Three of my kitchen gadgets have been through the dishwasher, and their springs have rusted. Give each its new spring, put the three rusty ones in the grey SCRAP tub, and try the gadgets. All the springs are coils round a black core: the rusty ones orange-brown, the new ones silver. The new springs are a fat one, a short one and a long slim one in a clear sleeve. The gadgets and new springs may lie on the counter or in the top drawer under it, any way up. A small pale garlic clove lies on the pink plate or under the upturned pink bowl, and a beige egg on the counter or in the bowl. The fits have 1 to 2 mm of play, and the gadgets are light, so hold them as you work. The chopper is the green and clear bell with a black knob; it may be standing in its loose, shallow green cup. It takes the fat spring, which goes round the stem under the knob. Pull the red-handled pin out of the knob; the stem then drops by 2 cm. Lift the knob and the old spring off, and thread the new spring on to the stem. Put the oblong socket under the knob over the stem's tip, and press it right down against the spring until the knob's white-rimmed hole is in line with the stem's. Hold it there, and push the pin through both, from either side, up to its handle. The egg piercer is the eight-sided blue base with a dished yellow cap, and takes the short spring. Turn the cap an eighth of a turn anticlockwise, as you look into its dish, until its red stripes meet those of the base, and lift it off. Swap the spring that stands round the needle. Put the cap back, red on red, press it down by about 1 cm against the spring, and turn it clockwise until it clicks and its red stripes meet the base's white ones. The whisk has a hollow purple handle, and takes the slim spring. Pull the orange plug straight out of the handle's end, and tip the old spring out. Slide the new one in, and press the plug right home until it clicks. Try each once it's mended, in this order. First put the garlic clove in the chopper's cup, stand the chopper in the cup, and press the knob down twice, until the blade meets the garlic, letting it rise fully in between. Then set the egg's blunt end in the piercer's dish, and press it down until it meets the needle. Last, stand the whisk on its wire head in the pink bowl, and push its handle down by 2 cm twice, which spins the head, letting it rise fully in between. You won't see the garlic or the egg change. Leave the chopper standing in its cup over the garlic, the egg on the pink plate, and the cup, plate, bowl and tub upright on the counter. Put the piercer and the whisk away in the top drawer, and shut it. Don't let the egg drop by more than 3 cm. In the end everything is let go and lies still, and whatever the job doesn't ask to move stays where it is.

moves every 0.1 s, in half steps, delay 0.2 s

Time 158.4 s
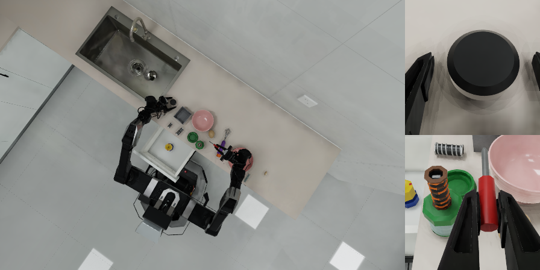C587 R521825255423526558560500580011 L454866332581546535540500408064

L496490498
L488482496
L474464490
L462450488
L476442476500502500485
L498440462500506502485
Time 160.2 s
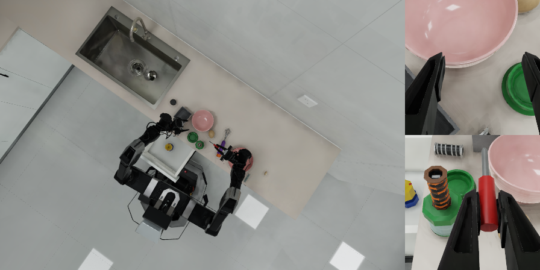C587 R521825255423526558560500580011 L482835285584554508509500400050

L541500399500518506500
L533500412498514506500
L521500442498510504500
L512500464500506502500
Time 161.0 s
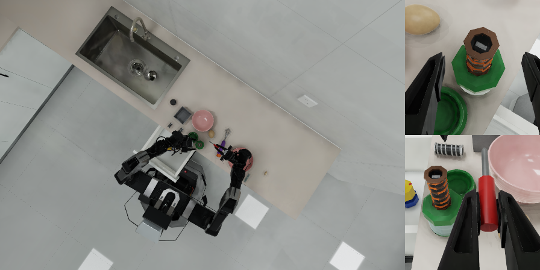C587 R521825255423526558560500580011 L493835257581558494492500400050

hold
L506510500
L512520500
L524540496
L532558494
L528556492
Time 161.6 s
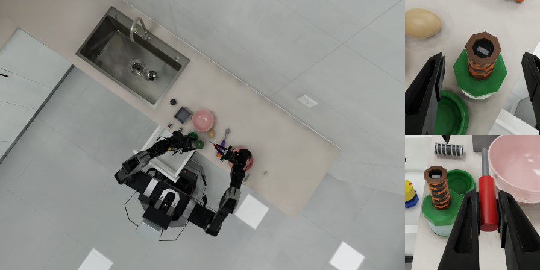C587 R521825255423526558560500580011 L495836257582557495493501400050

L520542494
L510524498
L506512498
L502504500
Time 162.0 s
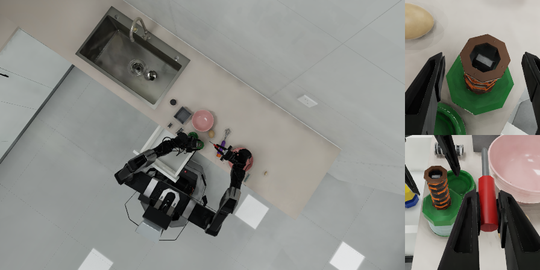C587 R521825255423526558560500580011 L499845256581558494492500400050

L502500498
L502498500500498500460
L500500498500498500460
L500502498500500500464
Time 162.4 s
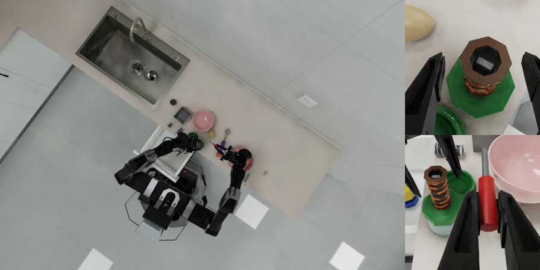C587 R521825255423526558560500580011 L500845256582558494493500400043

L500502498500500500476
L500502498500500500477
L500502498500500500477
L500480498
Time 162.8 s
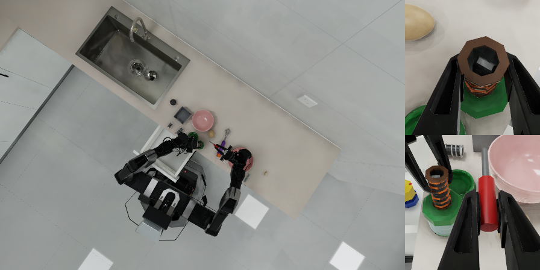C587 R521825255423526558560500580011 L500845256582558495493500400025

L500460498
L502444500
L504438500
L502442500
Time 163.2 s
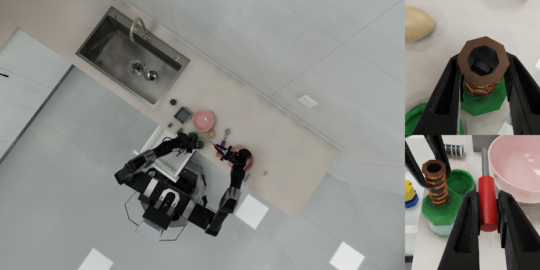C587 R521825255423526558560500580011 L499842256581558494493500400025

L502444500
L502464500
L502484500
hold
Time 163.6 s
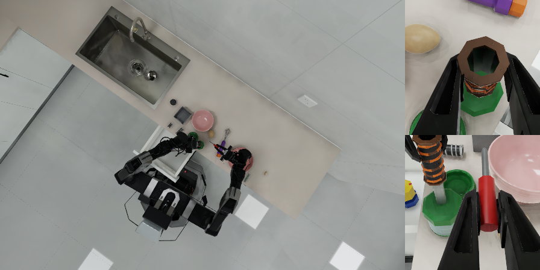C587 R521825255423526558560500580011 L499831256581558495493500400025

hold
hold
L498494508502502502490
L496486516506502504490
L481480558522502506490
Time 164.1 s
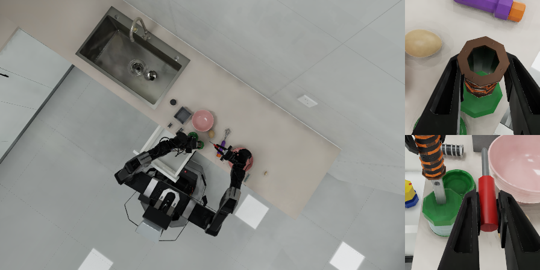C587 R521825255423526558560500580011 L499829256581558495493500400025

L469482594538500510490
L458492623544498513490
L454498627548502515490
L448524623544502519490
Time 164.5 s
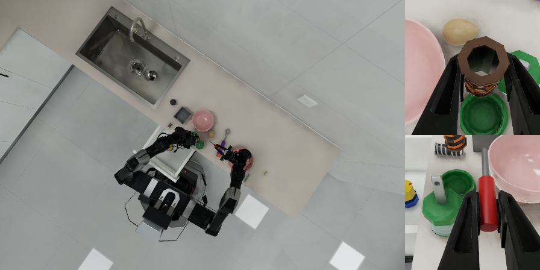C587 R521825255423526558560500580011 L495827268578563504490519402025

L445542613540502520490
L441562601536502522490
L437572597532502522490
L443568583526502520490
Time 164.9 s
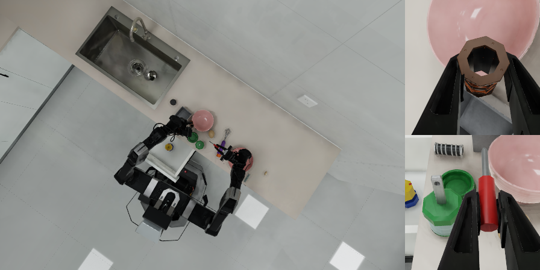C587 R521825255423526558560500580011 L486831290570568523481548414025

L449560573522502518490
L465538548516502512490
L478524532510500506490
L490510514
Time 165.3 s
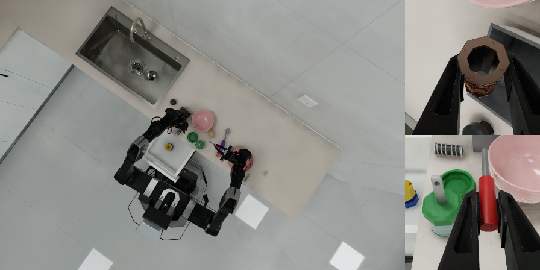C587 R521825255423526558560500580011 L476844305561571534471560425025

L496502506
L496500504
L496500504
L496500504
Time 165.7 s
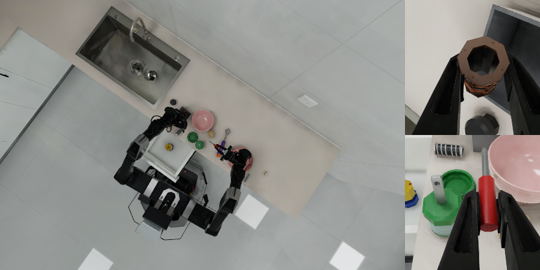C587 R521825255423526558560500580011 L474846308560572536470562427025

L496498504
L496498504
L498498504
L496498504
L496498504
L498498504
L498498504
L496498504
L496508504
L496518504
L496538502
L496552502
L494550500
L494542500
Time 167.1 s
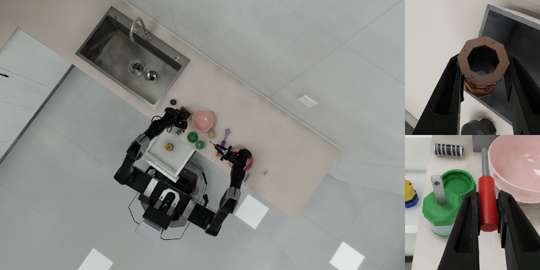C587 R521825255423526558560500580011 L475850308560571537471563428025

L496524502
L496510504
L496502504500500500514
L498500504500500500513
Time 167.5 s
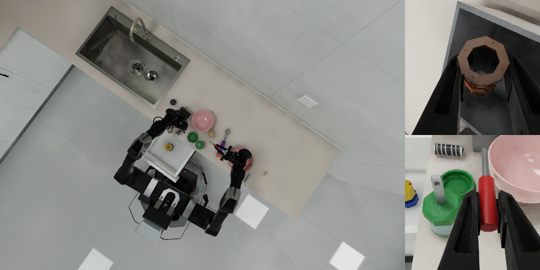C587 R521825255423526558560500580011 L474857307560572536470562427025

L496500504500500500511
L496500504
L496500504
L496500504
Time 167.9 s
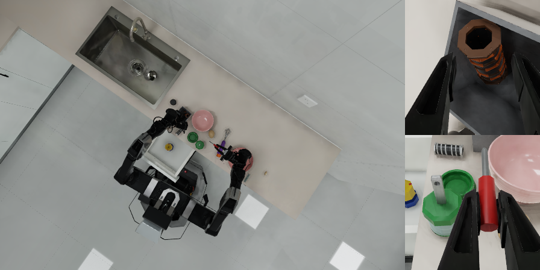C587 R521825255423526558560500580011 L474857308560572536470562427036

L496500502
L496478502
L498454504
L500436506
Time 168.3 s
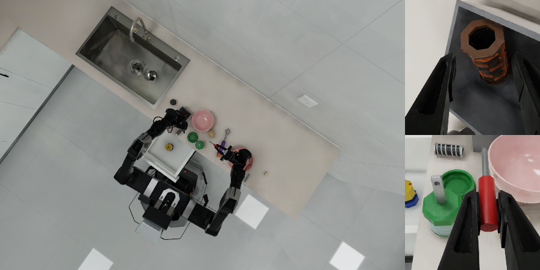C587 R521825255423526558560500580011 L474857307559572536470561427037

L500430506
L498458504
L498484504
hold
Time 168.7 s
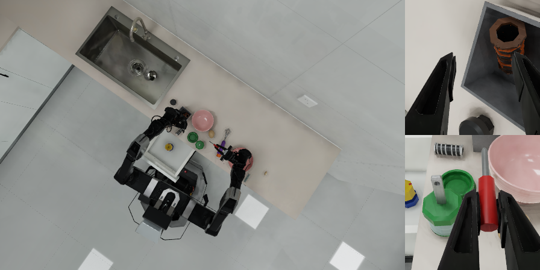C587 R521825255423526558560500580011 L474847308559572536470562427037

L498504500
L498504502
hold
L498504500
L496502500
